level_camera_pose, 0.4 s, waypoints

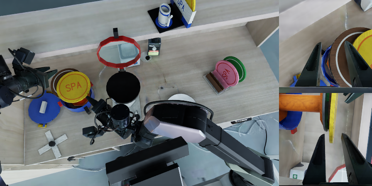R -183 626 212, -77 16 62, -12 -99 10, 22. L -333 600 323, 41 58 70, 90 -13 -41, 32. Camera 792, 0 93 36, 100 0 0
R454656303423516562488401510022 L417650331541558570590487459032

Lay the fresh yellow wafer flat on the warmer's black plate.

R446658307423516562488401510022 L417650331541558570590487459033
